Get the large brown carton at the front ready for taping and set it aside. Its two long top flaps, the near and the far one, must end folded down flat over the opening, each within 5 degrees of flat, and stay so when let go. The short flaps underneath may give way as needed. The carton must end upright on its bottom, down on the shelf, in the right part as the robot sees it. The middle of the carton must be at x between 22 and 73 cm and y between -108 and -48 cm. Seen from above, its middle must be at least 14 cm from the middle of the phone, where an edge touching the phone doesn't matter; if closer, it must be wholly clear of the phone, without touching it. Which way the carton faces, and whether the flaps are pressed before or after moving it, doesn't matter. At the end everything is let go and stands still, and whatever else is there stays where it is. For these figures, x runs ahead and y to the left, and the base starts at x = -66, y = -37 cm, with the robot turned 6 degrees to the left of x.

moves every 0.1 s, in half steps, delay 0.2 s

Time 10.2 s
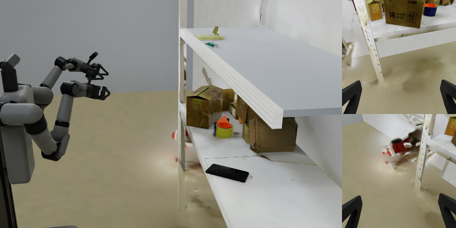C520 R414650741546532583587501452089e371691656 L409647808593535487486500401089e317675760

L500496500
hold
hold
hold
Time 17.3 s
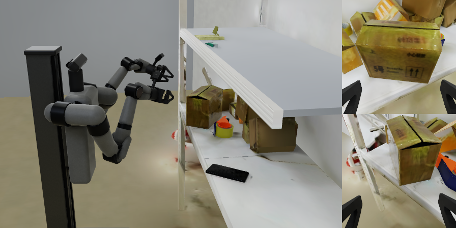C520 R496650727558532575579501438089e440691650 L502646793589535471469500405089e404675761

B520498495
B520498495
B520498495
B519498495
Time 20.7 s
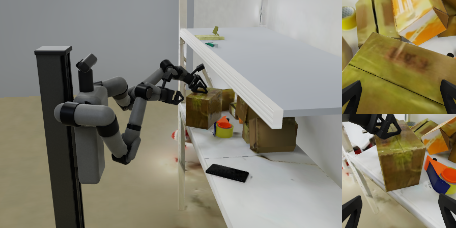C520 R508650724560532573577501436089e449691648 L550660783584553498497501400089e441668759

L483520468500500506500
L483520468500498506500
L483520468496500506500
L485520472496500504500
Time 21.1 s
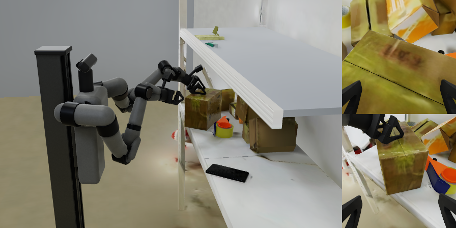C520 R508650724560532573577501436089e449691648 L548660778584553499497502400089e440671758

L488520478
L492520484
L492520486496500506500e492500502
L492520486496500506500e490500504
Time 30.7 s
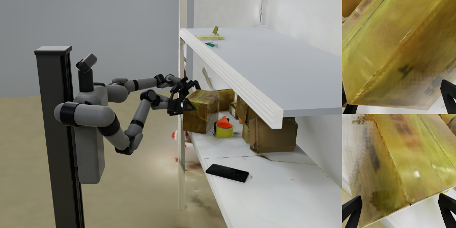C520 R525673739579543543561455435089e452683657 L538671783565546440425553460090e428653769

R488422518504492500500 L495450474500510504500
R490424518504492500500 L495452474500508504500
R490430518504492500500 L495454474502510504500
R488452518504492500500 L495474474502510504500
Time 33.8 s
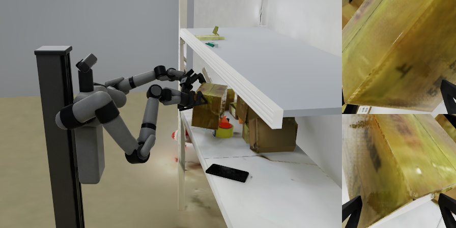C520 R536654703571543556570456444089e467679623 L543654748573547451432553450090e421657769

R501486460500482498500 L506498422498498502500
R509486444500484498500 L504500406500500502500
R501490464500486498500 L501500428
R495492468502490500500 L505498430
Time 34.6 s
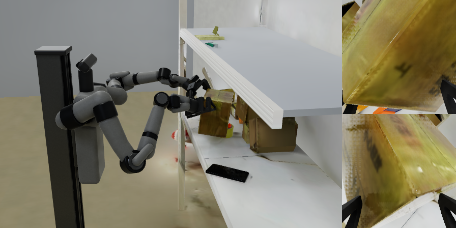C520 R544653679568543559573455448089e464678602 L548656724576547455435552445090e427644770

R495494466502490502500 L514488428500506498500e540466487
R501492452502492500500 L512494416504508502500e554554483
R497498474500494498500e483494468 L511508430e546598493
R501504466e473490467 L504558414494504516500e560604487
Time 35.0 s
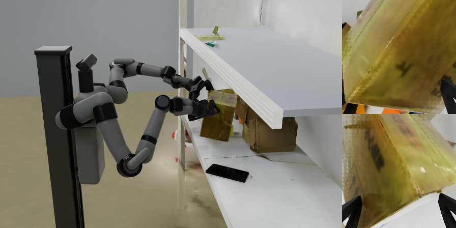C520 R546653669567543560574456448089e462679595 L551650714576545453435557449090e433627768

R511500444e463490467 L506552392492506516500e574592481
R519498422e461490469 L512532378490508512500e582580474
R507498456e474488480 L506540406490506512500e566560485
R503508462500500502500e468492483 L509560434498504512500e556548491
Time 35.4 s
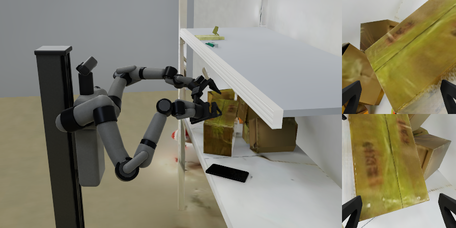C520 R548652660567542562574455450089e460680589 L554648704576545453436558450090e439637764

R505508450e460490479 L519550456500498510500e554544489
R514506426e453488475 L521544438502500510500e566548479
R507514458e458484485 L509536454502502506500e548544489
R503516460498502502500e454482487 L509516454e546548487
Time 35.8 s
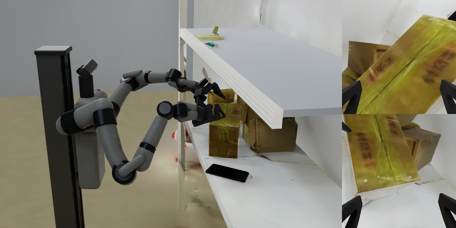C520 R550651649568541561573455449089e458681584 L557651688573546450432554450089e449641758

R505512446e448480485 L517510450e552550479
R510508426e442478483 L517514430500502502500e561556467
R505514456e448476493 L509518454e546556479
R503516460500500502500e446474497 L511516460e544560477
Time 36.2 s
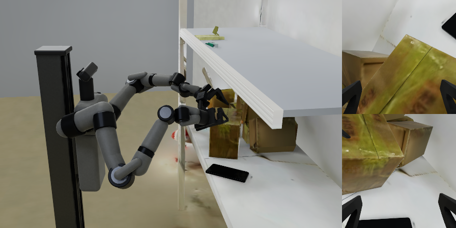C520 R552651638569541560572455448089e456682580 L559654676572546449431554451089e456642752

R503512446e440470495 L515516450e549560467
R508512424500504502500e436466493 L515520430500502502500e555562455
R503516456e442464503 L507520452e542558473
R501514462500502502500e440462507 L511518458502504502500e538554473
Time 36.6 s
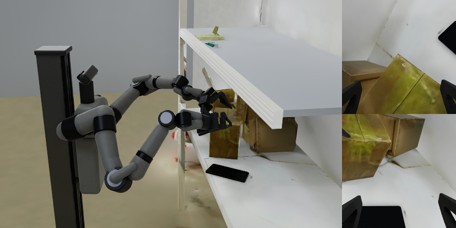C520 R554652626569541559572455447089e453683576 L561654665572546448431554452089e463644745

R501508448500504500500e436460507 L519512450500504502500e541550465
R502510428500508500500e432458505 L521514434500506502500e547548453
R499512460e438456511 L509516454502506502500e533548471
R499514462500504502500e440454515 L509514452502508502500e531546471
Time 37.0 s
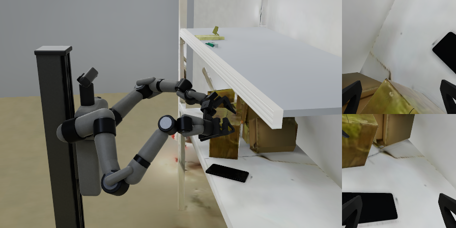C520 R555654616572541556570454445089e451684573 L564656655570547446429553454089e468645738

R501510450500506502500e440452515 L517510444500508500500e535544463
R503510430500510502500e438452515 L519512430500510500500e537542451
R499508460e444450519 L509516452502508502500e527540469
R499506456500506502500e455456529 L513494462504504500500e529574463
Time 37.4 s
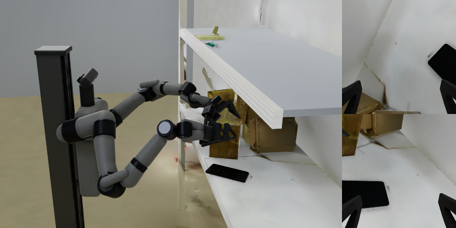C520 R555655605574541553567454441089e448685571 L567658643566546441426552458089e472644730

R501496448502506500500e459458527 L519464440498506494500e535616451
R505500430500510502500e461460527 L528490417500508498500e544630429
R501502456e471468537 L528508415500508502500e547638429
R499504460500504500500e471470537 L534512385500512502500e552634403
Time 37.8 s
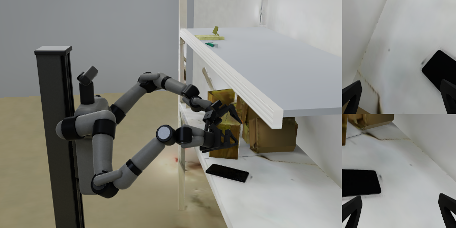C520 R556657595577541549564455438089e443683568 L567659638564547440425553461089e473633726

R501502448500506500500e471470537 L541514355500516502500e557630377
R501502458e475468539 L539514353500516502500e559630377
R498498490e479468540 L539516353500518502500e559630375
R496492504e481470542 L537514351500518502500e559628375
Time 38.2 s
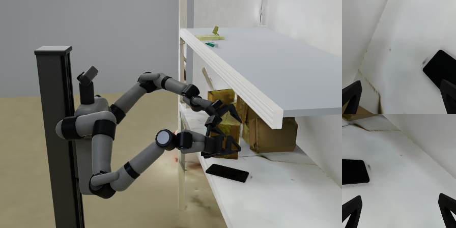C520 R557658585579542545561455434089e441682567 L567659639565547440425553461089e473633727

R496494504e481470542 L537514351500518502500e559630375
R498494504e481470542 L537514351500518502500e559628375
R498494504e481470542 L537514349500518500500e559628375
R498494504e481470542 L537514351500518500500e559630375
R498494502e481470542 L537514351500518500500e559630375
R498494502e481470542 L537514351500518500500e559630375
R500494502e481470542 L537514349500518500500e559628375
R500494502e481470542 L537514349500518500500e559630375
Re481472542 L537514351500518500500e559630375
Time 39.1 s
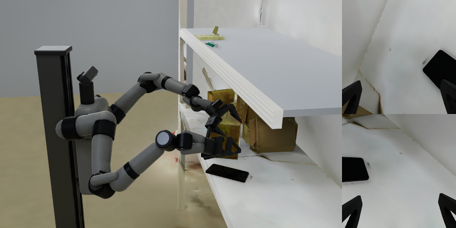C520 R557659584579542545561456434089e441682566 L567659639565547440425553461089e473633727

Re481472544 L537514349500518500500e559630375
R500500500 L500500500500500500500
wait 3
R496494518504498502500 L492478506
R493492534508498504500 L482458510
R489490552512496506500 L472442523
R487488562514496506500 L463428525e467446531
R491486548510498504500 L470444523e469450525
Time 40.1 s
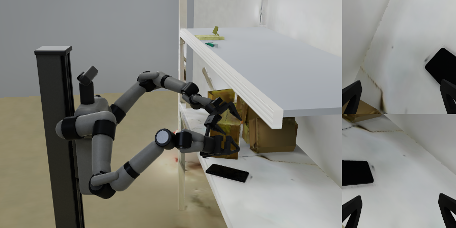C520 R555658588577542547563459434089e442683567 L566656642566547441425553459089e472631729

R491488548510498504500 L473462539494498500500
R489488556514498506500 L467480551488498504500
R487488556514496506500 L469490551488496506500
R489486554512496506500 L473488555490496506500e465498547
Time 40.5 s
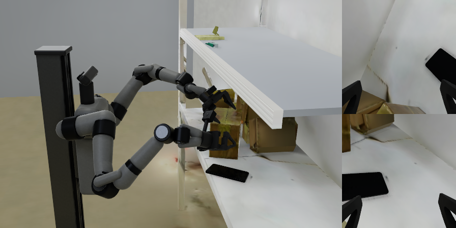C520 R553657598575541552565466432089e444684569 L560647648566546440425551458089e466626735

R489486556514496506500 L467492557490496504500e459500551
R487486556512496506500 L473490553492496502500
R489486554512498506500 L475482555490496502500
R487484560514496506500 L469488559490496504500
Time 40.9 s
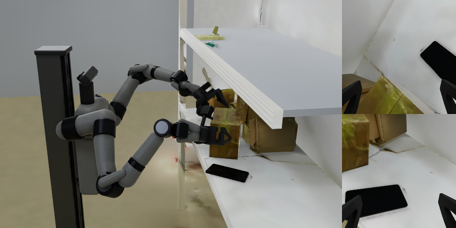C520 R550656610571539558569475432089e447686572 L554647660565545439425544452089e459628746

R487486556512496506500e518498516 L471494553490498504500
R489486554512496506500e518498516 L471490553490498504500
R487486558512496506500 L467494557490498506500e451516541
R487488554512496506500 L469496551492498504500e455512535
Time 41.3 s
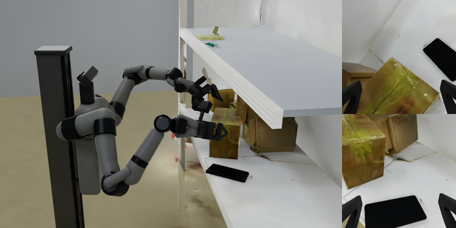C520 R548654621569536563571484432089e451687576 L550645672567541438426539445089e451633755

R489488548510496506500 L475490547492498502500
R491488540510498506500 L475486539492500502500
R491488540508498504500 L479490536494498502500
R493490532506498502500e508496508 L481496528496498502500
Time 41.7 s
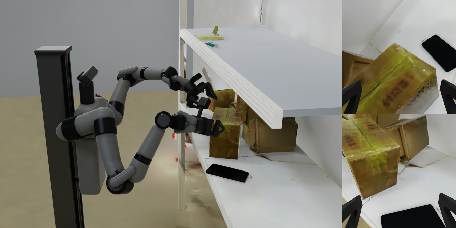C520 R546652631566534567573492433089e455688581 L545645682567539437426533441089e443637761

R494494522e504492498 L484498514
R498496514502500502500 L486496510498502500500
R500496512504500502500 L488496510
R496496516 L488498512500502502500
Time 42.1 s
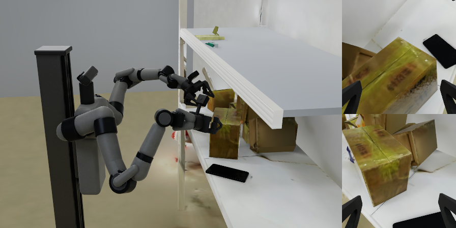C520 R544651636564532570574496433089e457689583 L543644688568537437427529438089e438641764

R496498514502500504500e504490496 L488498510
R496498516502498504500e502486492 L488496508500500502500
R498496512 L488496508
R504498506502502502500 L490496504
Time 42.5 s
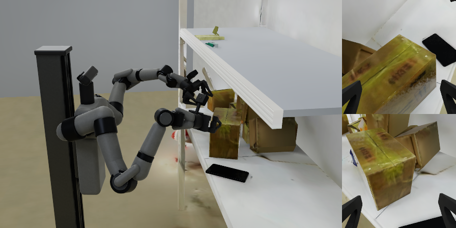C520 R543650640563531571575498434089e457689584 L541644691568537436427527438089e436643765

R502498506 L492496498
Re500492494 L494498494
Re498490492 L494498494
L494498494
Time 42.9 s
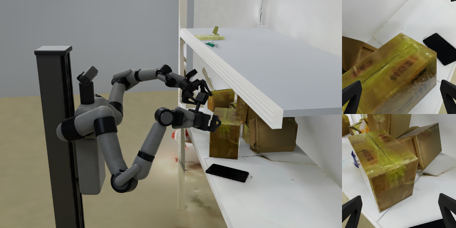C520 R543650641563530571575499434089e458688584 L541644693568537437427527437089e435644766

R504500498 L496496496
R504498498 L498496498
hold
hold
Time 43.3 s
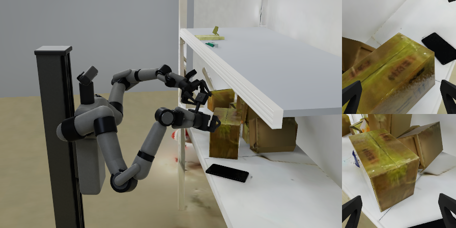C520 R543650641563531571575499434089e458688584 L540644692567538436426527438089e435644766

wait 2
L500498508e496500502
L503494534502496498500e488504506
L505490570506490496500e476512512
L506488602508486496500e466520515
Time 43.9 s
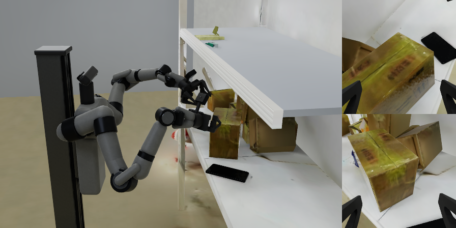C520 R544650641563531571575499434089e458688584 L540644693567538437426528438089e434644766

L502488620508484498500e460530517
L497490630506484498500e460542515
L491494628500484500500e466554513
L488506620494484502500e476566508
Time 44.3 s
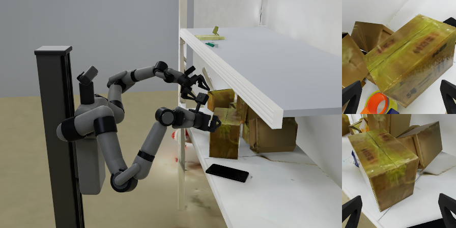C520 R544650641563531571575499434089e458688584 L540644713573541445432534435089e428650769

L490514596492490504500e494578502
L489506556486498502500e514586490
L496482524484502496500e530580479
L504490492484508498500e545570473
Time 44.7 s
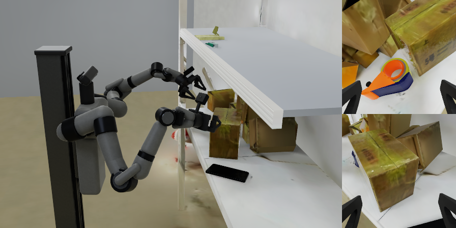C520 R544650641563531571575499434089e458688584 L538650735575544451437529428089e424663769

L509500462482516502500e555564465
L513488446482518500500e561552461
L513474434484518496500e561536461
L509472432488516496500e555524465
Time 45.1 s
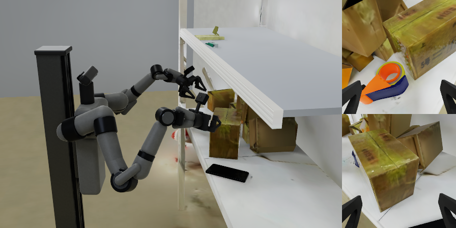C520 R544650641563531571575499434089e458688584 L539651734572540443432520429089e432677764

L507476444492514498500e543514471
L505482464496510498500e530506481
L502488484e514500492
L500496494
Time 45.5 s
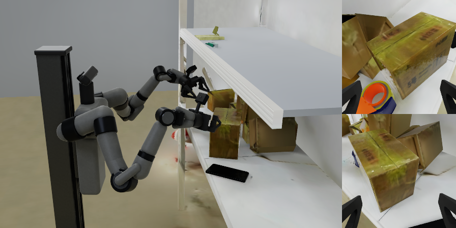C520 R544650641563531571575499434089e458688584 L541647723566535433426517435089e442683758

L500498496
L502498496
L502498496
L502500496
hold
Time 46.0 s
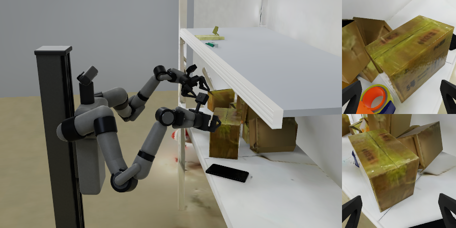C520 R544650641563531571575499434089e458688584 L541646722565534433425517436089e443683757

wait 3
R498510522494504500500 L510516496508498498500
R499522544490508500500 L518534492516496496500
R493528562486508498500 L522546486522494494500
R495524562486512496500e516500526 L524552490524492494500
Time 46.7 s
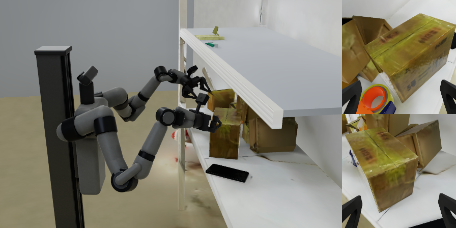C520 R544652644564533569574498432089e459688585 L542648721566536434425519436089e443683757

R495520556486510498500e516494522 L522548492522494496500
R497524556486510498500 L524548492524494496500
R505530554482514498500 L528552489528492493500
R503524538488510500500 L518536490518496494500
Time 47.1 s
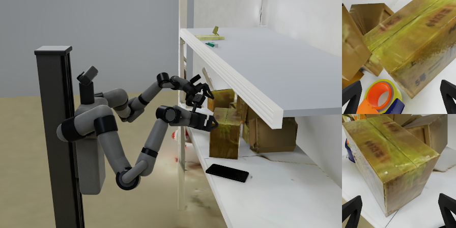C520 R543659656570538561569490428089e462689590 L547658719570543443429532437089e441684758

R510518520490502494500e504482490 L518532494514502494500
R518524514488500490500e497472468 L524534496516504490500e490484512
R510526512490498496500 L516532494510504496500e492484512
R514518500490498494500 L514524502508504496500
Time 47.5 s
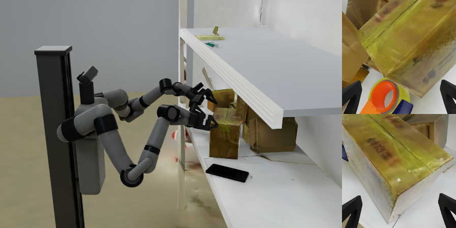C520 R545664664573541554565482426089e464688594 L551666716573546450432544441089e441683759

R520514498490496492500 L516522498510506494500
R516524500488496494500 L516526498510504494500
R512514498492498496500 L512514502506502496500
R508508500494496496500 L510510502506502496500
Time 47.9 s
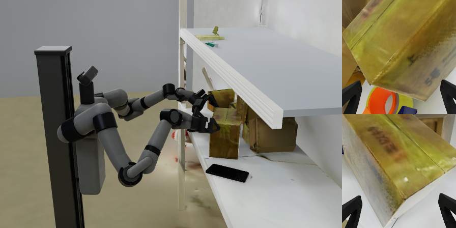C520 R547669666573542554566475429089e463685589 L554672714573547450431550447089e440681760

R510506498494498494500 L510512502506502496500
R510512498494498496500 L510508500506502496500
R510510498496498496500 L510508500506502496500
R510508498494498496500 L510506500506502496500
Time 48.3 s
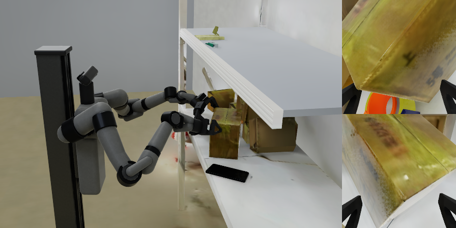C520 R549672666573542553567470432089e462683587 L556675714573547450431553450089e440681760

R510510498494496496500 L510506502504502496500
R506504498 L506500504
R504500496 L504496504e498486506
L502496502e498486506
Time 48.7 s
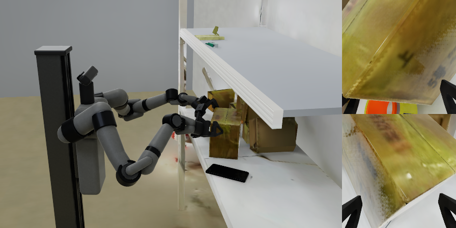C520 R551674666573542554567466434089e462681585 L558677714573548450431555453089e440681760

L500496502
L500496500
L500496500
hold
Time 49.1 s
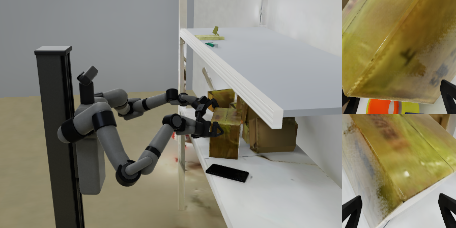C520 R551674666573542554567466434089e462681585 L558677714573548451432556453089e440680761

hold
hold
R502498506 L502498492
R506498510 L502498484
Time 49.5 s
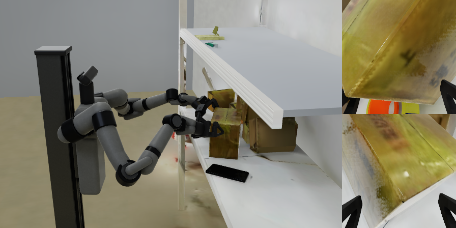C520 R551674666573542554567466434089e462681585 L558677714573547451432556453089e440680761

R508498514 L502498478
R508496514 L502496478
R508494516 L500492476
R508492518 L497492472
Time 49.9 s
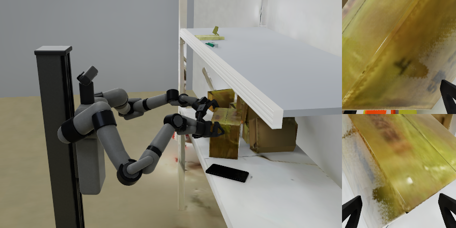C520 R552675667573542553567466435089e463681586 L559678712573547451432556453089e441679760

R500480518 L496480474
R494464516 L496466476
R486456510 L489458472500506498500
R482454506 L483456466500508498500
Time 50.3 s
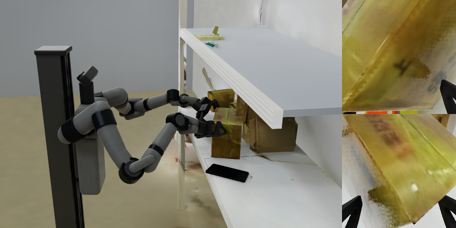C520 R555674667575543551566465433089e465680588 L560677711575548454434557451089e442679760

R476460500 L477462462498508500500e504478506
R472466501502494500500 L475464462498506500500e504476506
R476478506502494502500 L481474468
R482488514504494502500 L490484476
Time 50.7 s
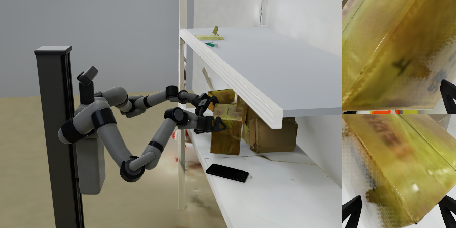C520 R554668665575543550565464433089e465678587 L558671709574548453433556451089e444676760

R484492518504494502500 L492490480
R486490518504494500500 L492490480
R486492518504494500500 L492492480
R486492518504494500500 L492490480
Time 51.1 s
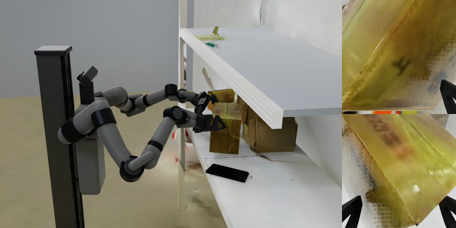C520 R553667664575543550565464433089e465677587 L557670707575547453434557451089e444675761

R488492516504494500500 L492490480500506500500
R488490516504494500500 L492492480500506500500
R488492516504494500500 L492494480500506500500
R488492516504494500500 L492496480498506500500
